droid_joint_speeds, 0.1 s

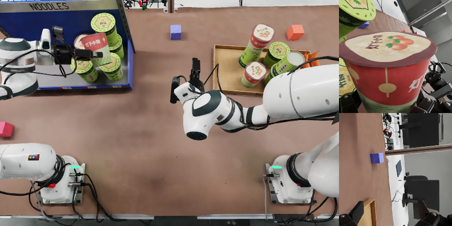R joints 46 8 22 -133 -96 113 52, 412 -81 248, 95 -3 -30, 29 -7 95, 90. L joints 2 -16 -4 -152 -83 114 71, 434 307 295, 20 -91 -37, -42 -42 80, 81. Camera -91 13 1034, 35 1 -94, 0 -100 -1

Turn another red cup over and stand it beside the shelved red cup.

[-0.18, 0.05, -0.15, -0.03, 0.19, -0.08, 1.39, 0.00, 0.26, -0.10, 0.28, -0.06, 0.00, 0.20, 1.33, 0.54]
